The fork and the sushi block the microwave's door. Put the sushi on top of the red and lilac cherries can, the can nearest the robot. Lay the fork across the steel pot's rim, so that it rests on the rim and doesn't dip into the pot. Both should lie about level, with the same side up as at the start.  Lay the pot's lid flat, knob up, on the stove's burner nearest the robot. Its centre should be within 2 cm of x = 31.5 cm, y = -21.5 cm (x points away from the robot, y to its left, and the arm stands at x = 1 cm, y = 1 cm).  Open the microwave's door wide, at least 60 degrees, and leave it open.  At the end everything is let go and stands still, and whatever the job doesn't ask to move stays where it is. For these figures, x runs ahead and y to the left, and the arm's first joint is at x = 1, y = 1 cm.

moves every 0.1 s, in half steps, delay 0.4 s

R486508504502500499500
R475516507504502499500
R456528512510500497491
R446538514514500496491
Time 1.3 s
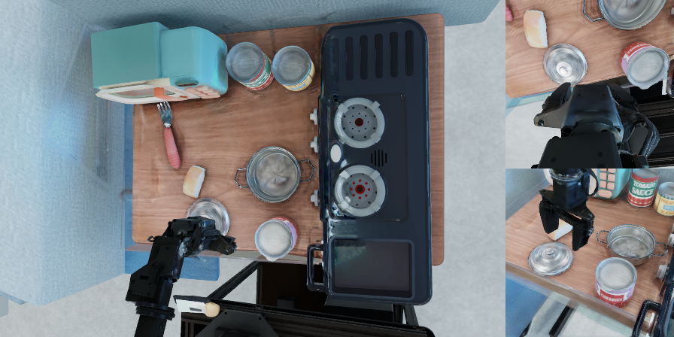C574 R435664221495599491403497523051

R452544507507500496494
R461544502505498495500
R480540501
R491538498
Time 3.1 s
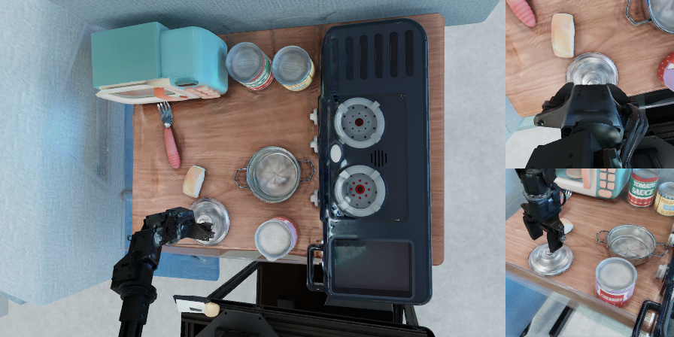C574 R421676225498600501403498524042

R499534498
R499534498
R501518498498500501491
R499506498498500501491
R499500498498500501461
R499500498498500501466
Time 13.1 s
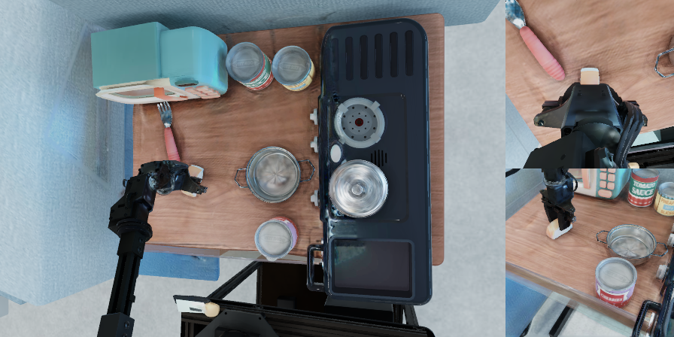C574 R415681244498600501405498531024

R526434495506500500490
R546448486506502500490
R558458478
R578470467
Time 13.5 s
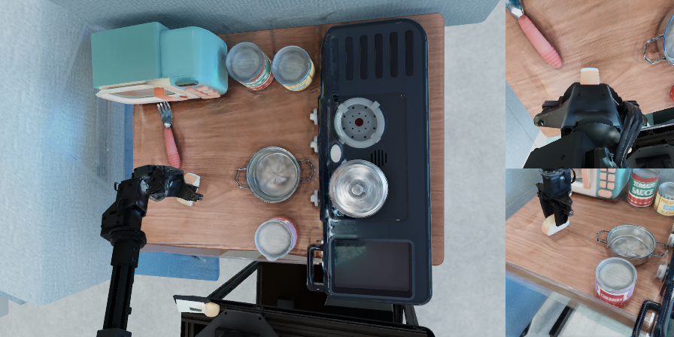C574 R416672241499600497405500530024

R590480457
R608484446
R621484441
R612492445502506499490
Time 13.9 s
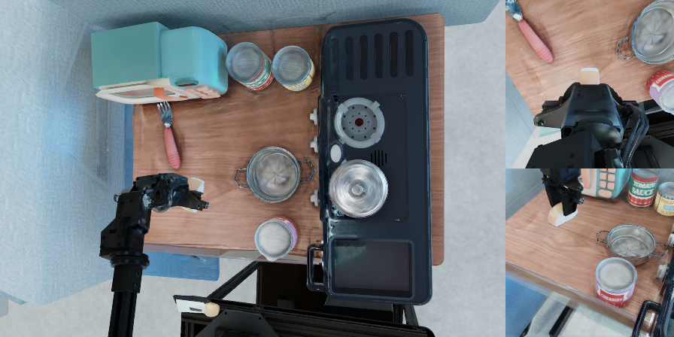C574 R427664237498600500404498529024

R597500451502506499490
R566514468
R543520482502508499490
R519522493
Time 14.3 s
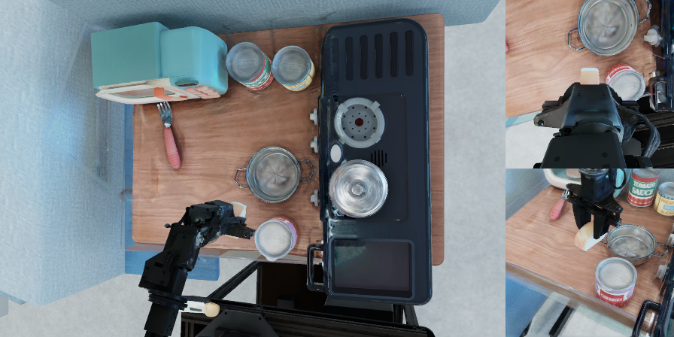C574 R448663226499600500404499528024

R508522498
R502512501
R502504501
R502500501
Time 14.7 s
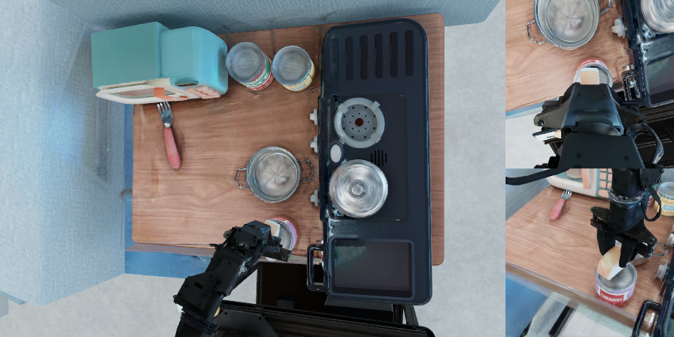C574 R458665221500600500405500530024

hold
hold
hold
hold
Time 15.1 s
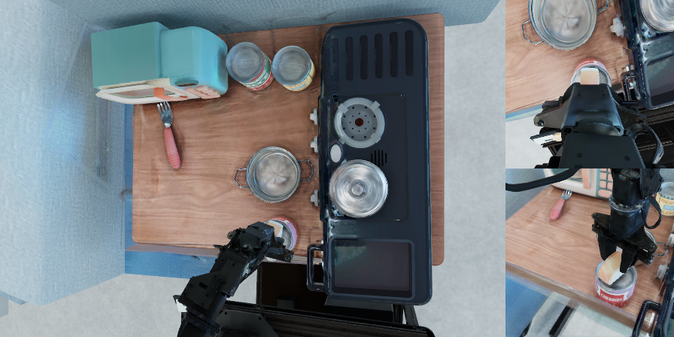C574 R458667221500600500405500530024

hold
hold
R499500502501500502521
R499500502501500502521
R501500502500500500518
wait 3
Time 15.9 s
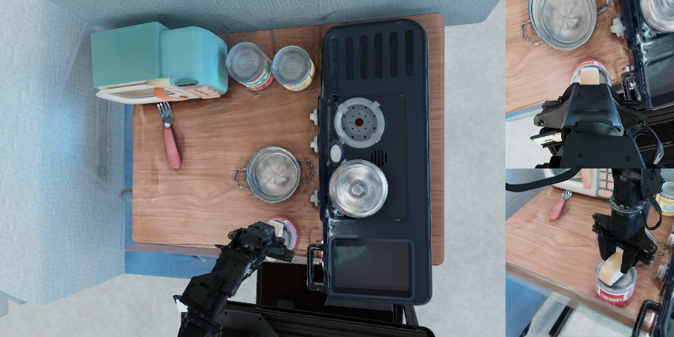C574 R458667221499600500405499530042

hold
R499482498
R499464498
R493446506502498499500
R490432515503494497500
R470446529503490497500
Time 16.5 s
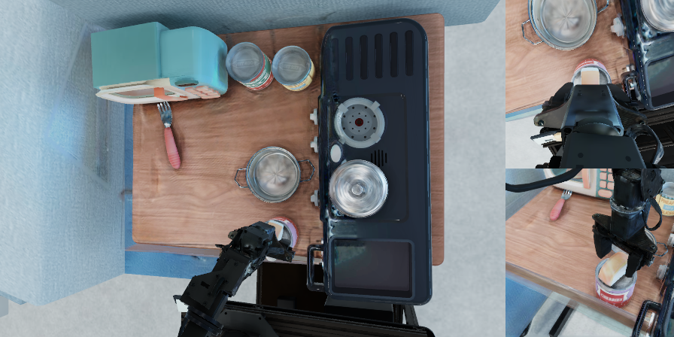C574 R458667221499600499405499530044

R457466539504488499500
R432494554504480499500
R417514562501476498500
R399532573498466501500
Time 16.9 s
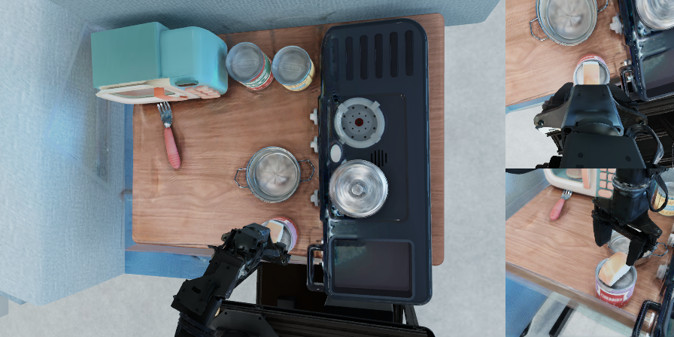C574 R456658222498600498404499529044

R391540581500462500500
R387546582499462498500
R385546582499462498500
R385548581500462500500
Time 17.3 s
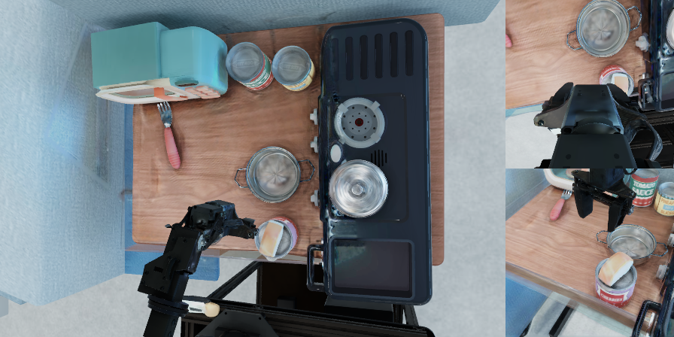C574 R441658233498600499401498515044

R387548582500464500500
R399550573499472498500
R413552561499478498500
R445548533499486498500
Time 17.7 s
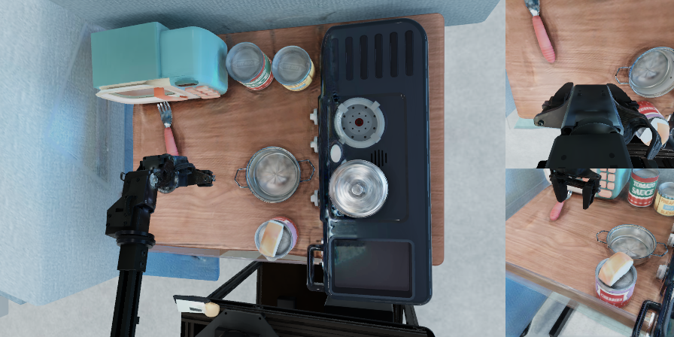C574 R420667250498600499400497491044

R473542514499494498500
R491520505
R497504505
R497496505
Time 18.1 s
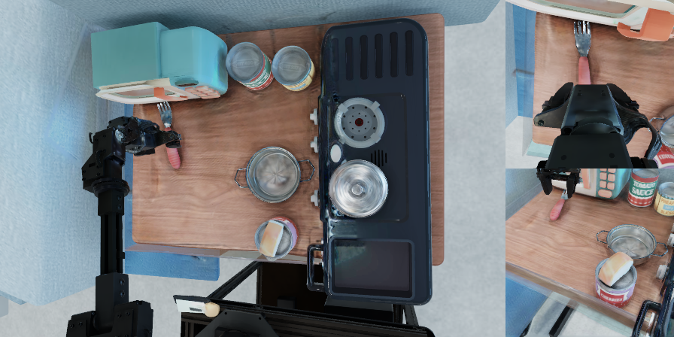C574 R404676262497600499403497477044

R495494505
R497496503
R497498503
R499498502
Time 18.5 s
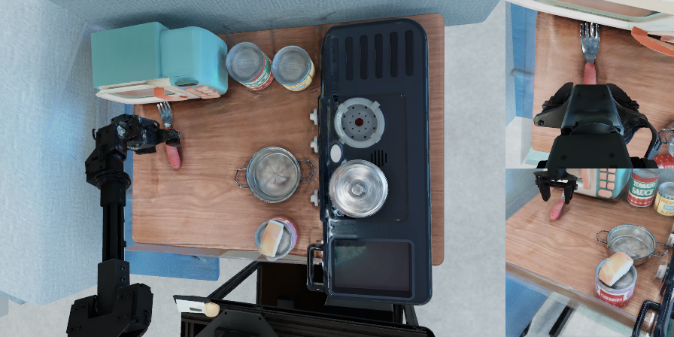C574 R403679262498600498403497477044

R499496502
hold
hold
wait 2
R500514500500498500500
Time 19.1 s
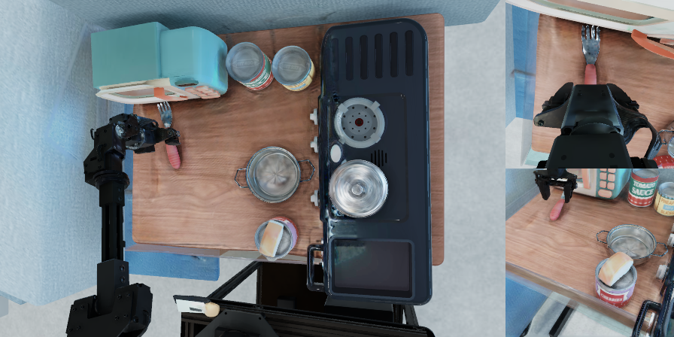C574 R403679262498600499403498476044

R500528500
R501534498
R503538495
R503522495498498499488
R502510493498498499488
R502504493498500499460
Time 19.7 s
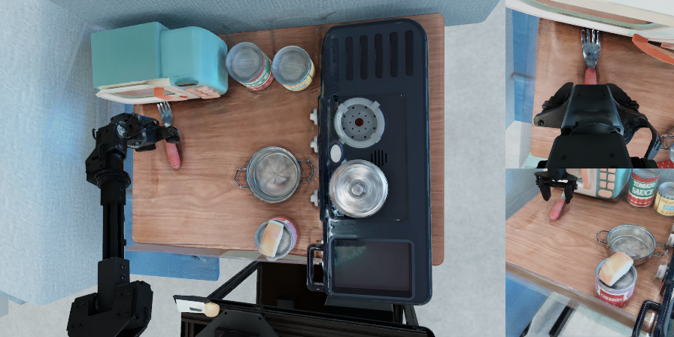C574 R403682264497600501403498476044

R500504494498500499466
R500504494498500499480
R502504493498500501481
R500504494498498501481
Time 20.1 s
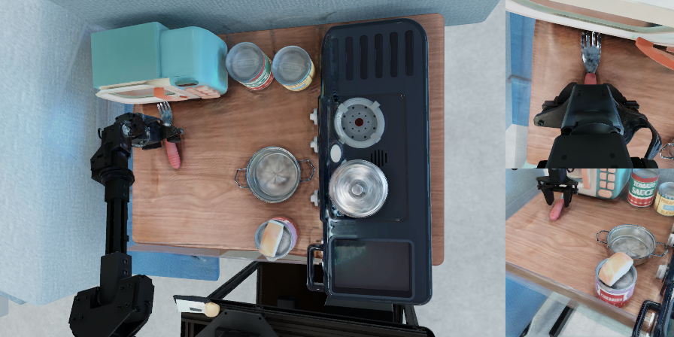C574 R403684264497600501403498476020

R501502496
R501504498
R501504496
hold
hold
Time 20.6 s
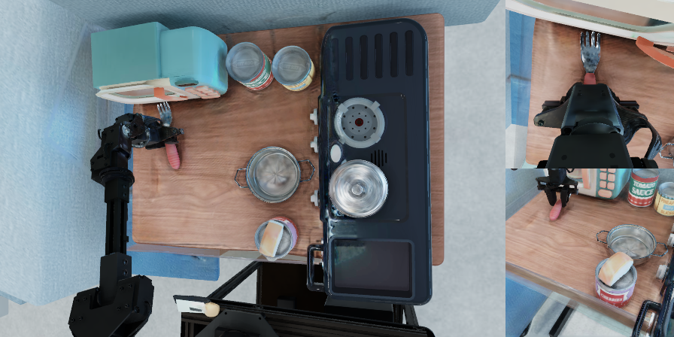C574 R403684264498600501403498475019

R501504498
hold
R497486490
R493472483
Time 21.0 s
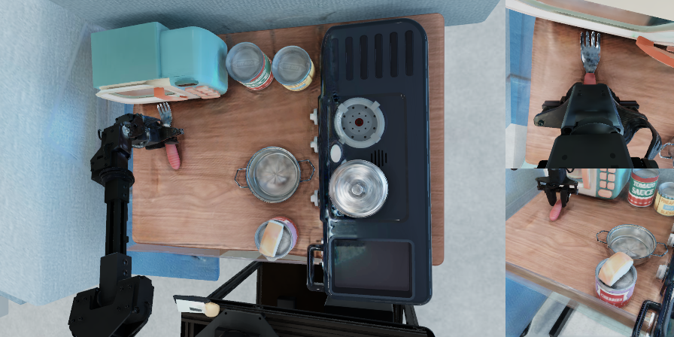C574 R403684264498600501403498475019

R500454475
R504446470
R526442472
R544448478504498501490
R571462479502496501490
R593470483502496501490
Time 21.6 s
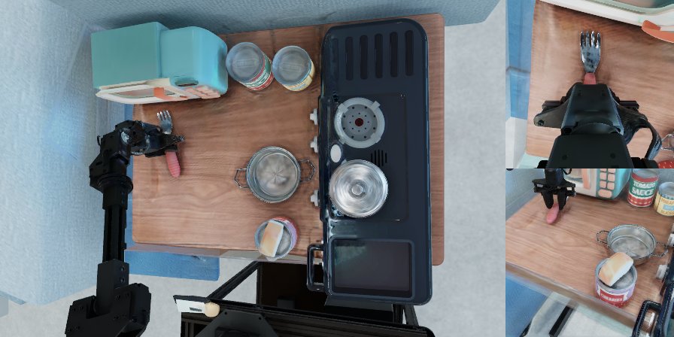C574 R404681258499600498403498474019

R616476485502496501490
R631478486504494501490
R639480486506494500490
R642482483504494501490
